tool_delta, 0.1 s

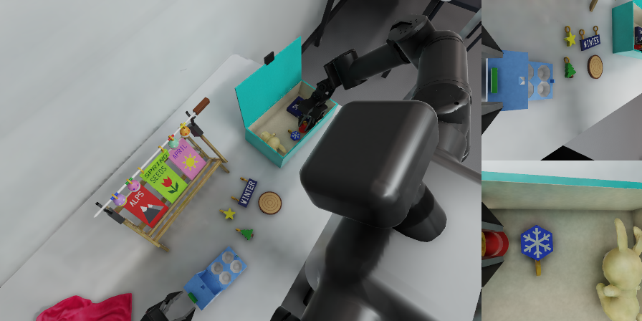R 273 950 628, -24 94 -24, -70 0 72, 26. L -155 824 -39, 54 66 53, 70 0 -71, 47. Camera 989, 0 90 44, 100 0 0

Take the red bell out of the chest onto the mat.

R500500500500500500492 L500500500500500500501
